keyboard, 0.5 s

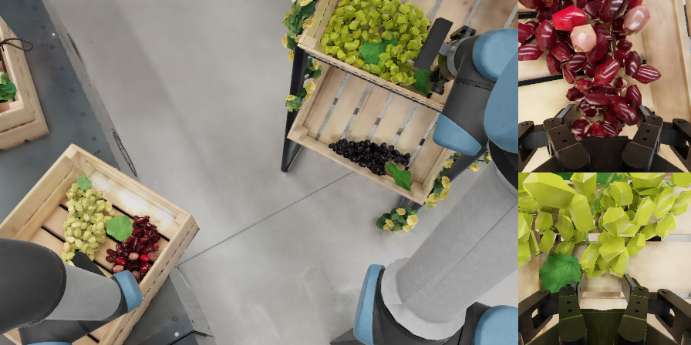R 388 714 570, 9 80 59, 39 -57 72, 45. L -372 1062 119, 30 95 2, 74 -22 -64, 66. Camera 1566, 0 92 40, 100 0 0

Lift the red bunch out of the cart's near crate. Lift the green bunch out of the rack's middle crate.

R> d5 r1 s5 i1 L> r1 x40
